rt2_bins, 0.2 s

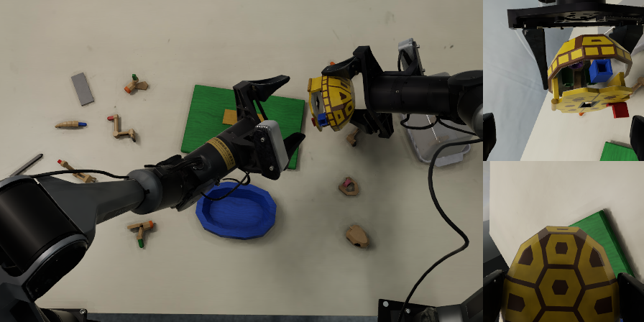R 387 -163 124, 35 70 -62, -55 -38 -75, 84. L 336 -74 160, 62 -75 -22, -60 -28 -75, 100. Camera 7 -7 865, 33 1 -94, 0 -100 -1

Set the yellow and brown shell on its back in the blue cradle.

0 128 125 129 131 131 122 67 133 112 126 127 126 124 0
